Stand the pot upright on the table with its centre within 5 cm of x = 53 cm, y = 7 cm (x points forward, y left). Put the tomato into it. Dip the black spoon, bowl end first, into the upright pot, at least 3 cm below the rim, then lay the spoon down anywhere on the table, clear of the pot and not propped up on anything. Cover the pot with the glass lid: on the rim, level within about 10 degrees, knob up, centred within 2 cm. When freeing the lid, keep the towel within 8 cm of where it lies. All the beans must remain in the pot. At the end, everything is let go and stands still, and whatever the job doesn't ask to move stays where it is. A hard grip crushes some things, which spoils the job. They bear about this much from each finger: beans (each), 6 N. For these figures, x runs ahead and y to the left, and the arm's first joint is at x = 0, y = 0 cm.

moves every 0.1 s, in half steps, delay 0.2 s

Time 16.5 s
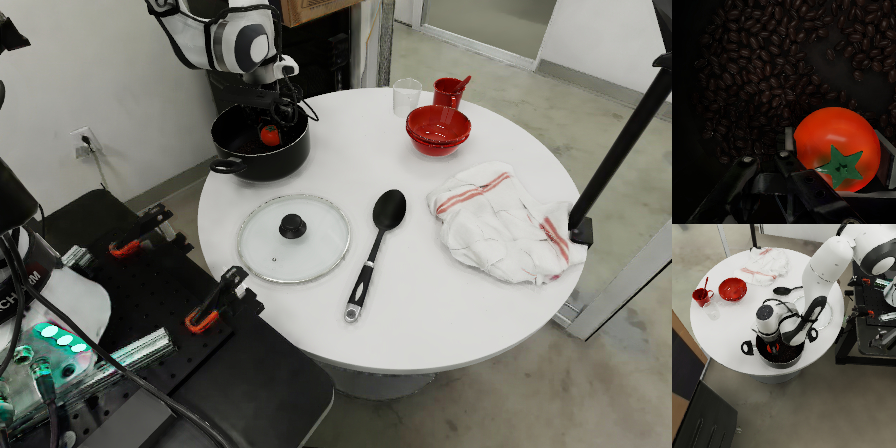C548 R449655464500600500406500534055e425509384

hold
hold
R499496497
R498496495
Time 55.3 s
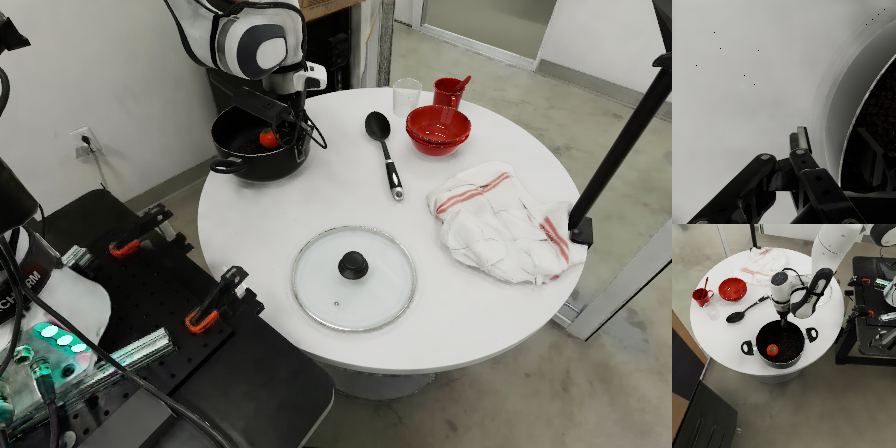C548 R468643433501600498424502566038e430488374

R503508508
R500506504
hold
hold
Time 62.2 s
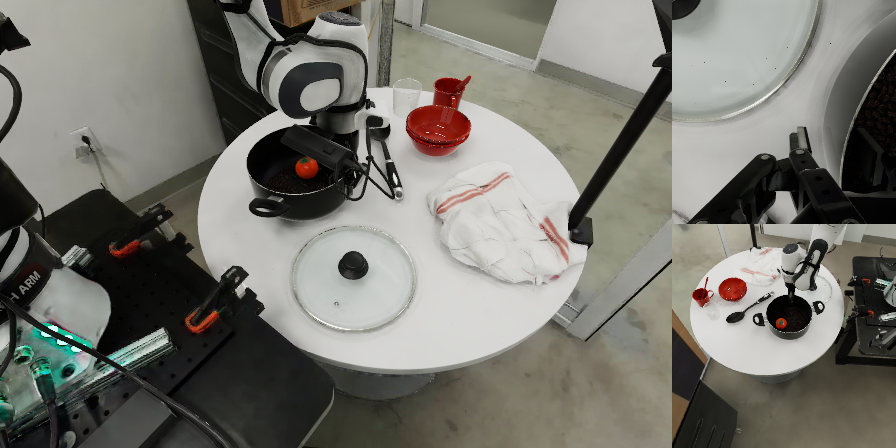C548 R496645402499600501424499565038e449485362

R502446501
R502400490
R499360476
R497388426499502504532
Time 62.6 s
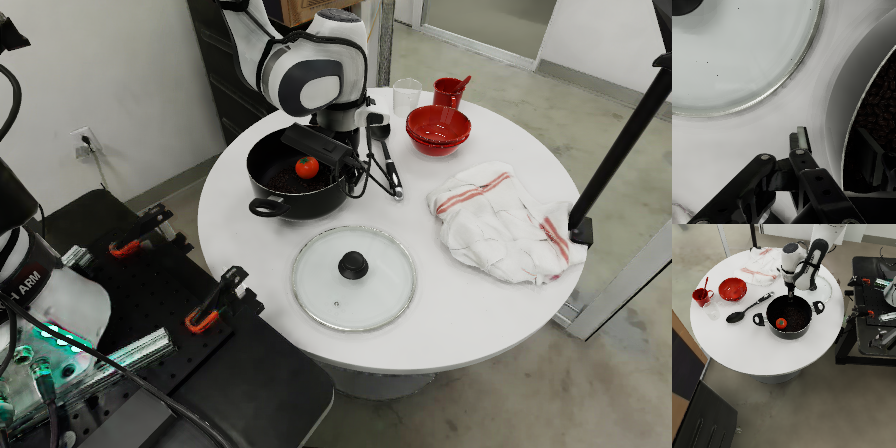C548 R497642402501600501424500565038e448483361

R495430382498502506532
R497490346497500507529
R500532332500498506519
R509552336502496505509
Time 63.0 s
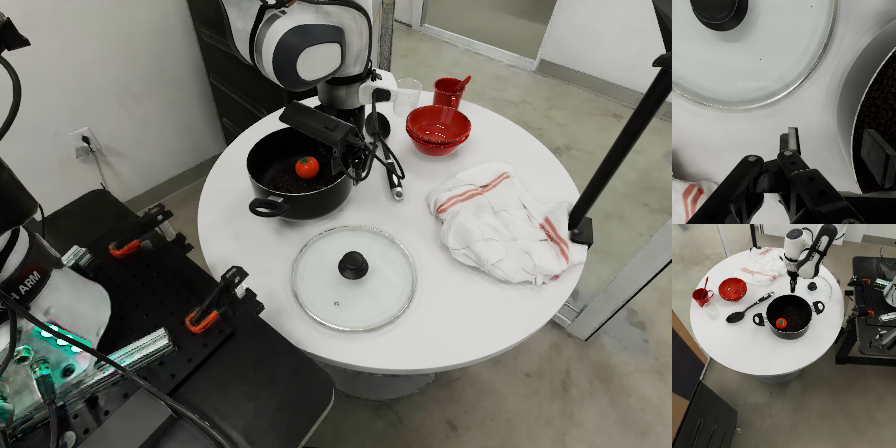C548 R499629391502600500425501566061e445473353

R510558345503496503500
R508552378505496504500
R506546408506496502500
R503530454506496502500
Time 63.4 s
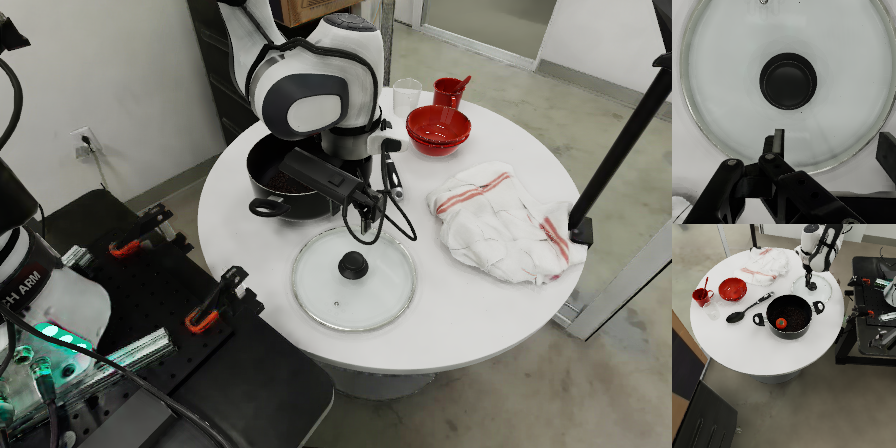C548 R501636368501600498425502566070e451473347

R501516486506496502500
R500508506506496502500
R500502515506496502500
R501502513
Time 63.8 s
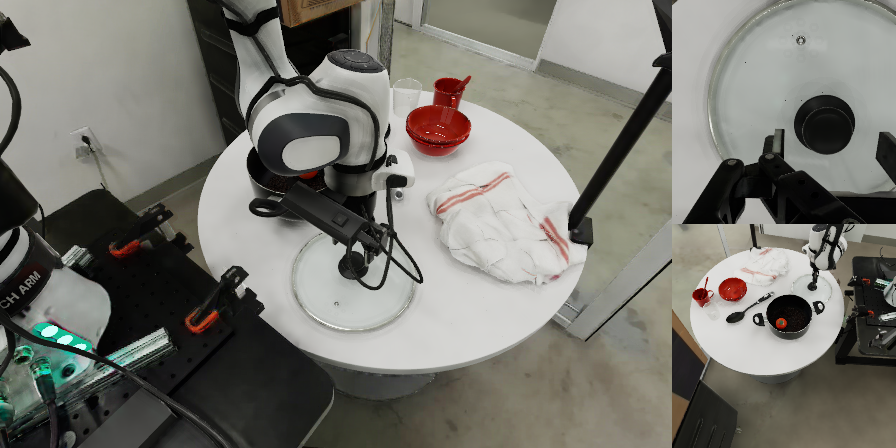C548 R501640357500600499425501566070e457475343

R503502508
R505502504
R506502502
R506500502
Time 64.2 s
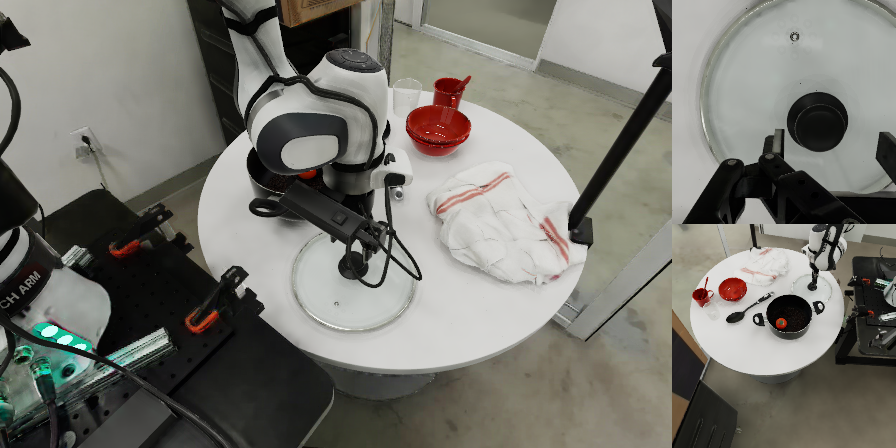C548 R500640359500600500424500565070e457475342

R505500504
R502500505
R500502504
hold
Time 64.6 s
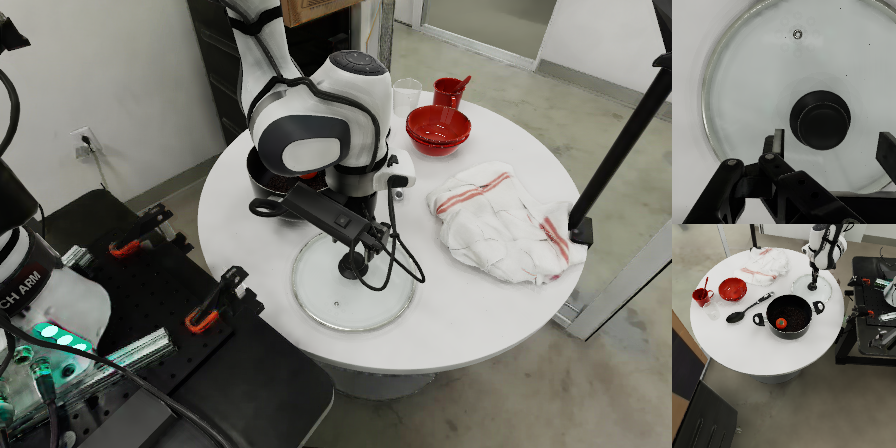C548 R501640359500600501424499565070e458475341

hold
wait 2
R498528499
R500552500
R500564500
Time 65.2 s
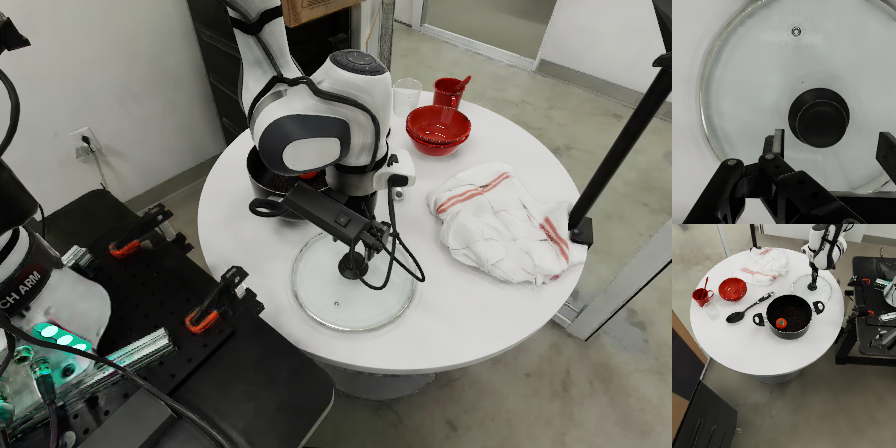C548 R501641359499600501424499565070e459477342

R504570501
R506560500
R508546501
R508528501
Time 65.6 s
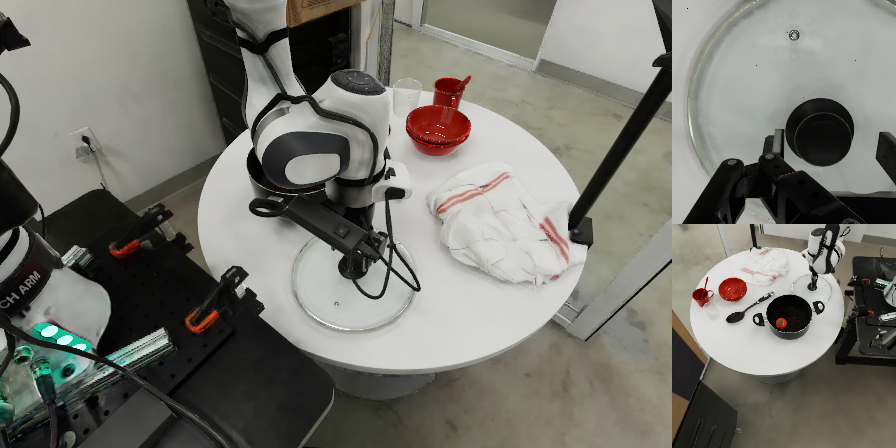C548 R500648359498600500424499565070e462481344

R508512501
R507502503
R507498503
R506498502
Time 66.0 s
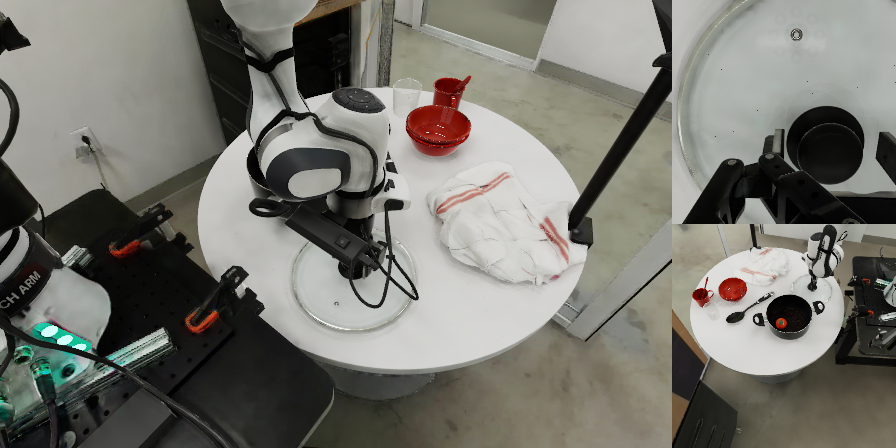C548 R500653359498600500424499565070e464486345

R504498501
hold
hold
hold
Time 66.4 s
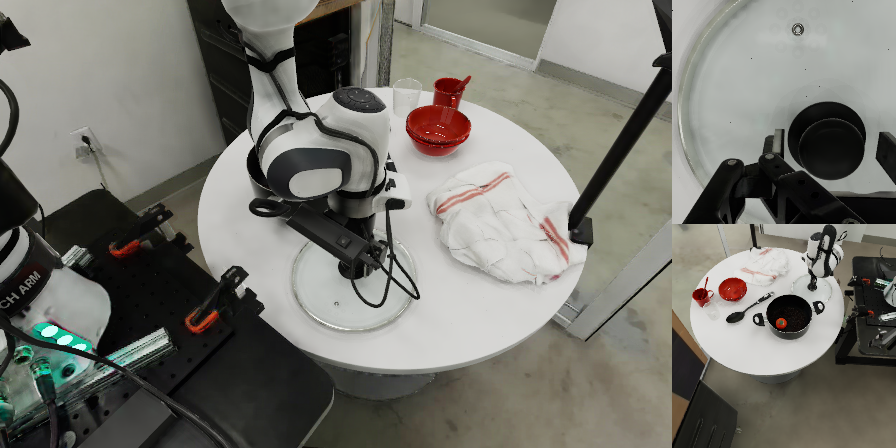C548 R501653359499600501424499565070e465486345

hold
hold
hold
hold
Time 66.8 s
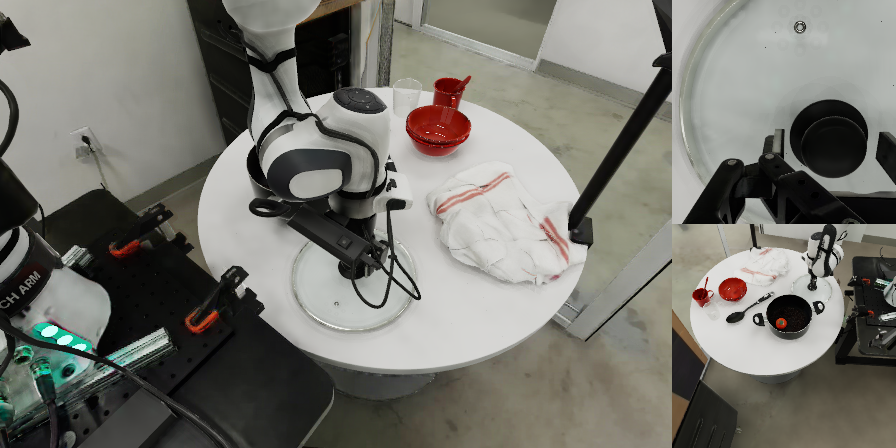C548 R502653359499600501424499565070e465486344

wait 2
R499498497498500499460
R499498497498500499460
R499498497498500499460
R498498499498500499460
R500498500498500499460
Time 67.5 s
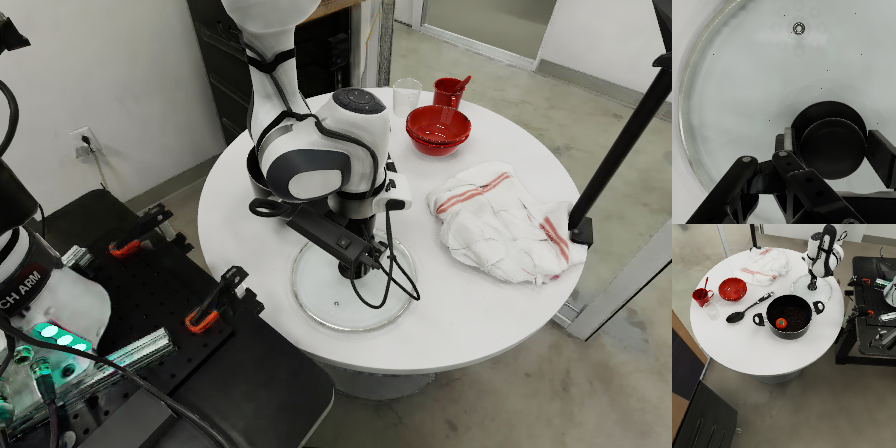C548 R501653359499600501424499565046e465486344

R500498500498500499460
R500498500498500499460
hold
hold
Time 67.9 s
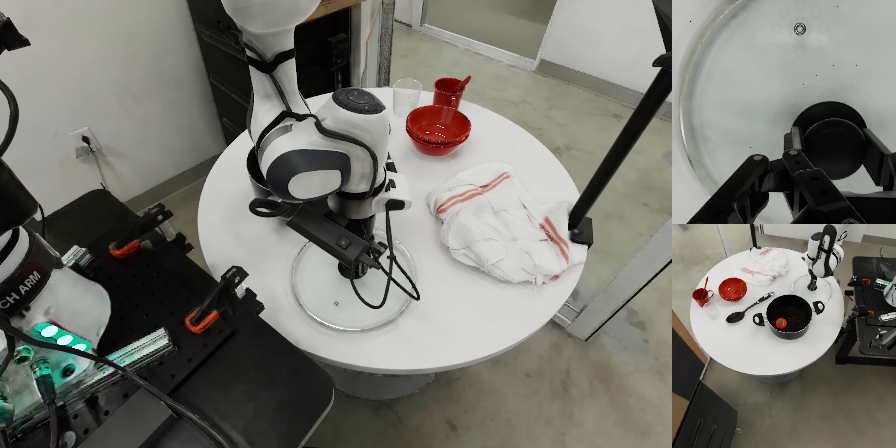C548 R501653359499600501424499565046e465486344

hold
hold
R499466497
R499432497
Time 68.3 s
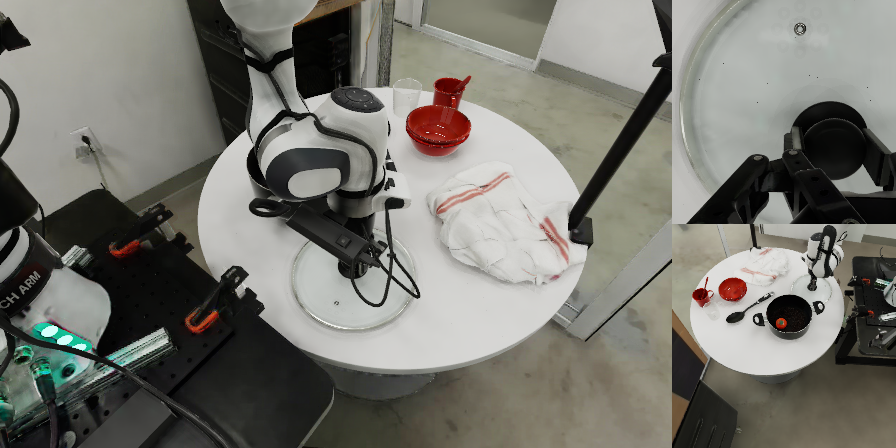C548 R501653359500600500423500564046e464485345

R501374498
R499322502
R491286518
R479270531
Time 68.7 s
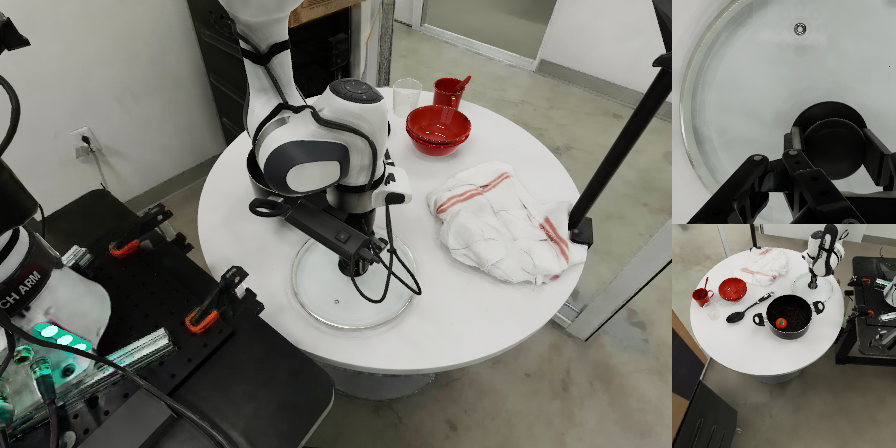C548 R502648358501600499424501565046e460481345

R450316577
R426370617
R409430647
R408472661
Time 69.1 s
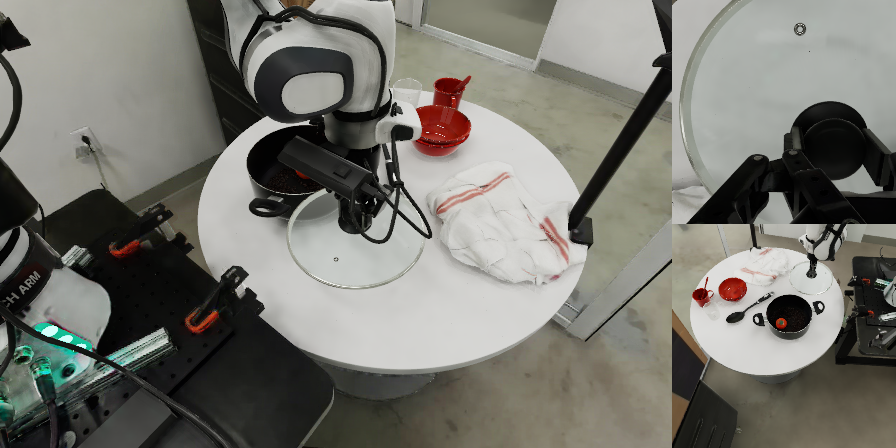C548 R500619368501600501425500566046e443463341

R415492664
R428498670
R441500675
R448502680
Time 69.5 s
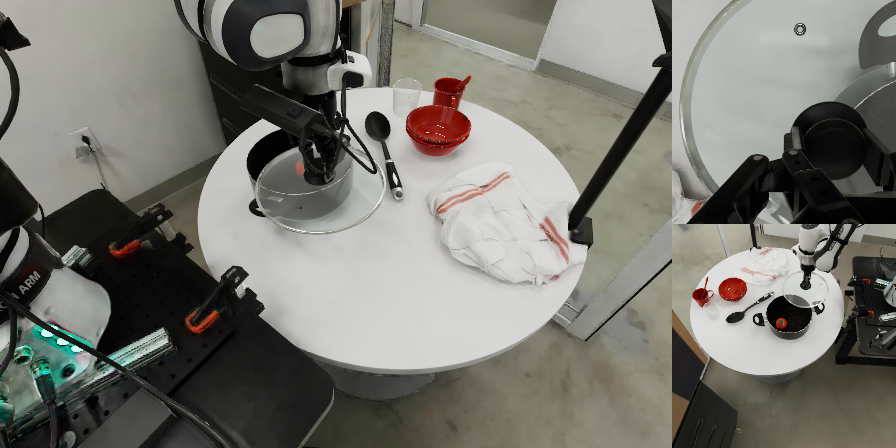C548 R485616389500600501424499565046e434460344

R459504658
R469506636
R491504589
R510500551
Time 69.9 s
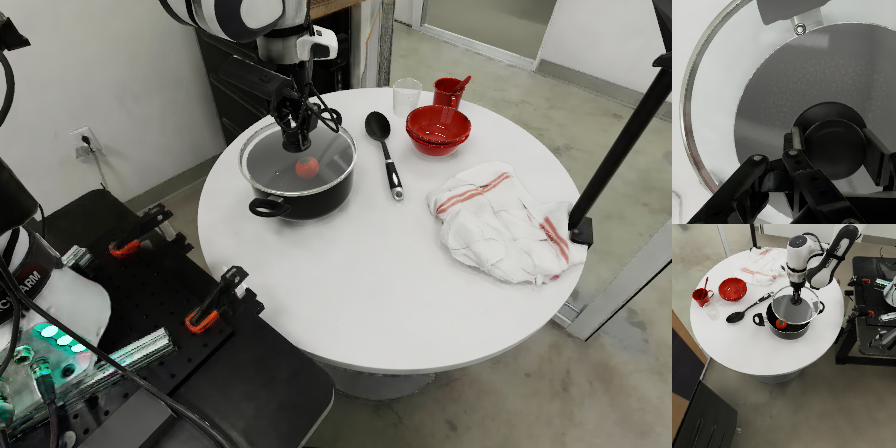C548 R473617413500600501424499565046e429464353

R521496523
R523492511
R522490509
R522488509
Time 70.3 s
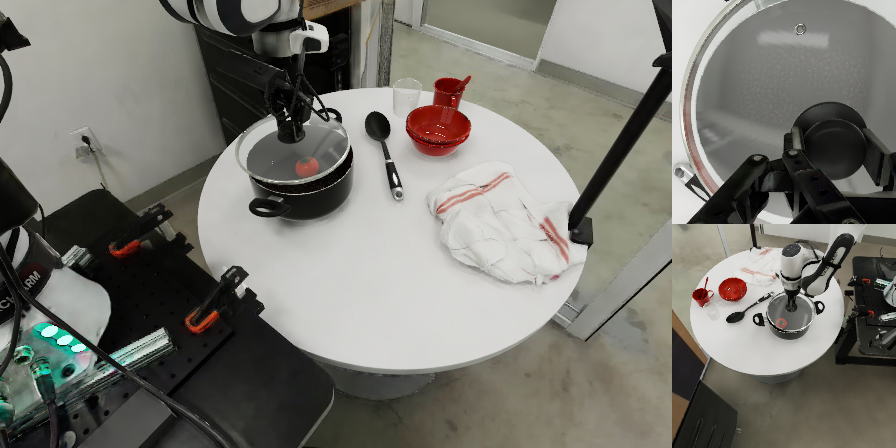C548 R470619420500600501424499565046e428467357

R520490510
R512494509
R502498507
R494502504
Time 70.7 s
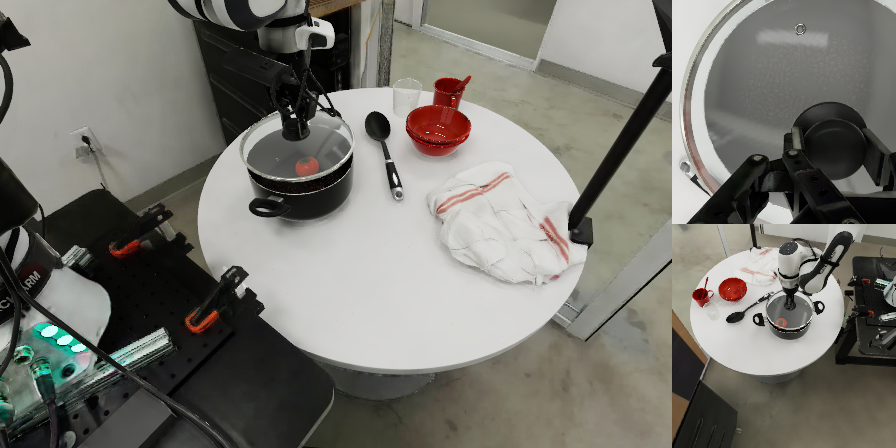C548 R473617421500600500424500565046e429467357

R490504503
R494504500
hold
hold
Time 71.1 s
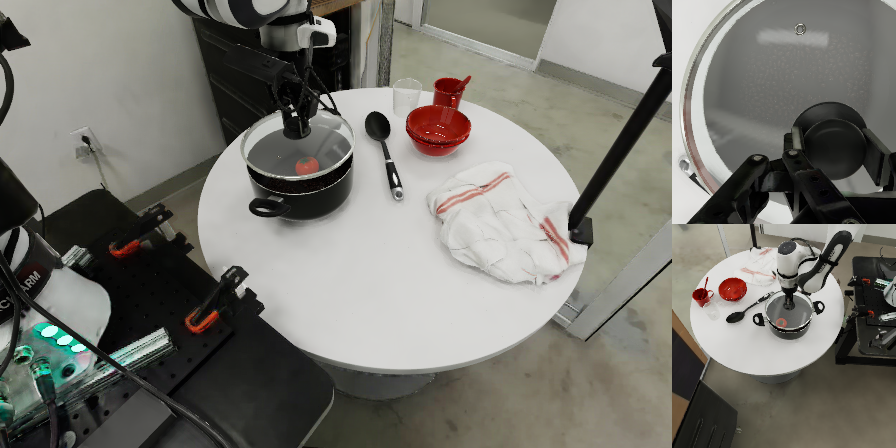C548 R473617422500600500424500565046e430467357

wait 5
R500516500
R503534499
R503544499
R502550501
R501544503
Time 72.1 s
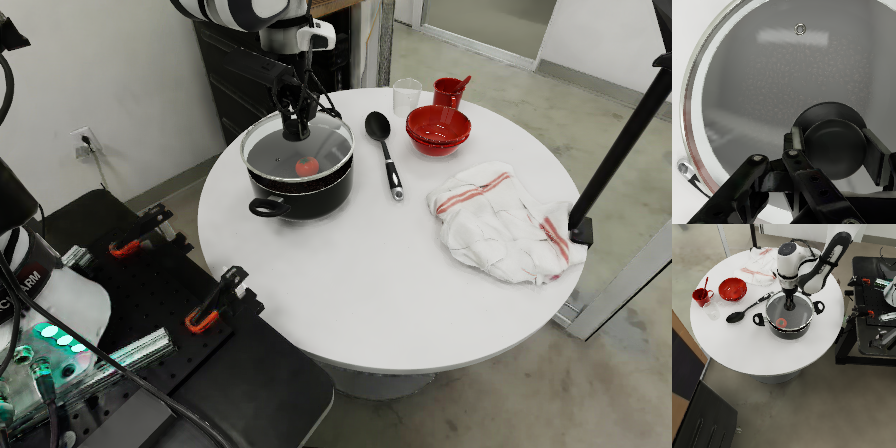C548 R473619421500600500424500565046e430468358

R502536507
R503526510
R502520512
R501514509
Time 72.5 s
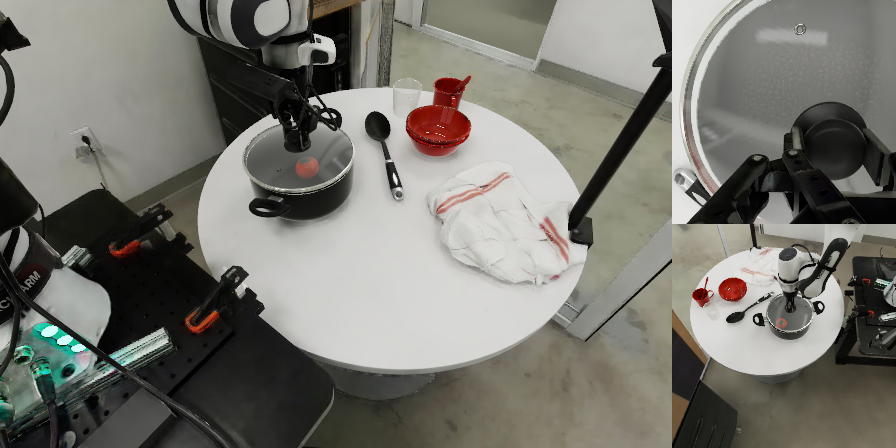C548 R473624420500600499424501565046e431471360

R501510509
R499506508
R500506506
R500506506
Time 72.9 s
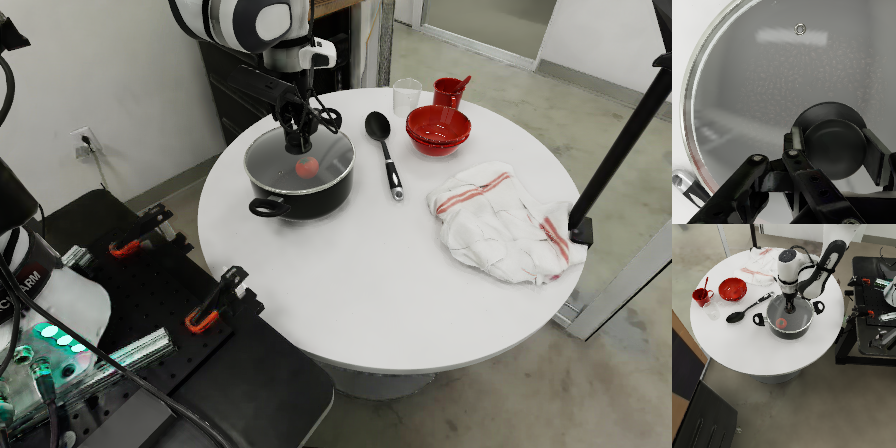C548 R473626421500600499424501565046e432472361

R500506506
R500506506
R499504504
R499504504
R497504501
hold
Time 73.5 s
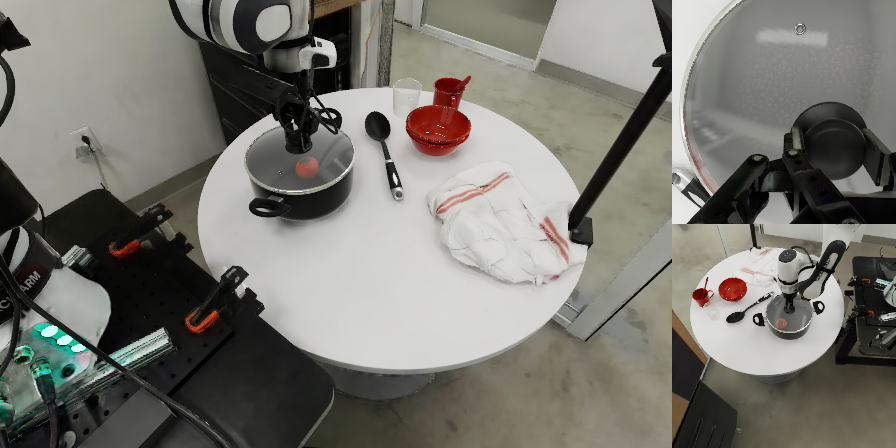C548 R473626421500600500424500565046e432472362

hold
hold
R501502498500500500524
R501502498500500500525
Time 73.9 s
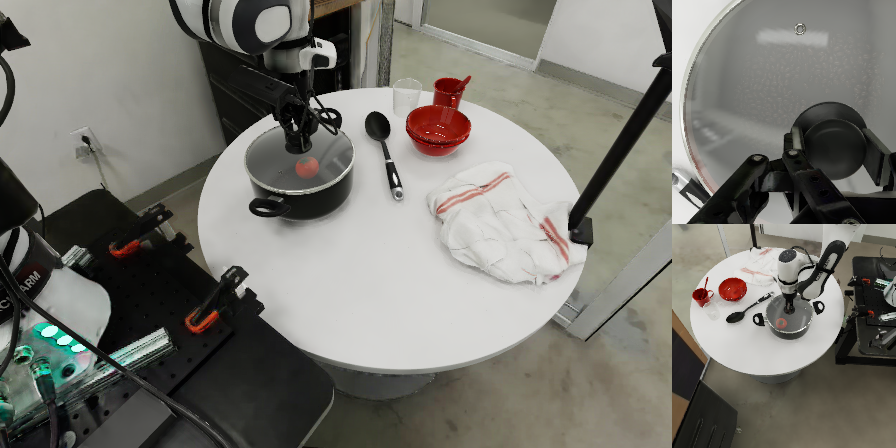C548 R473626421500600500424500565046e432473362

R501502498500500500524
R499502497500500500517
R498504495500500500508
R498504495
